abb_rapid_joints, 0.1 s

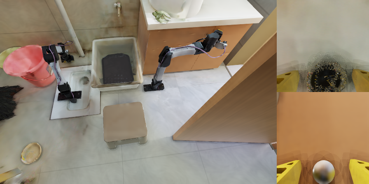R joints -87 94 99 -7 -40 90, 133 -870 469, 69 -73 -2, 0 3 -100, 60. L joints 8 123 81 -30 0 0, 454 467 0, 30 4 -95, 14 -99 0, 68. Camera -695 -140 1164, 50 -8 -86, -12 -99 2
T_ROB_R: MoveAbsJ [-86.9,93.9,98.9,-6.6,-40.2,90.1], vmax, fine, tool0;
T_ROB_R: g_MoveTo 60.2;
T_ROB_L: MoveAbsJ [8.1,123.4,81.3,-30.2,0.0,0.3], vmax, fine, tool0;
T_ROB_L: g_MoveTo 68.1;

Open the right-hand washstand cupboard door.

T_ROB_R: MoveAbsJ [-86.9,93.9,98.9,-6.6,-40.0,90.1], vmax, fine, tool0;
T_ROB_R: g_MoveTo 59.0;
T_ROB_L: MoveAbsJ [8.3,124.3,81.3,-30.2,0.5,0.5], vmax, fine, tool0;
T_ROB_L: g_MoveTo 67.7;
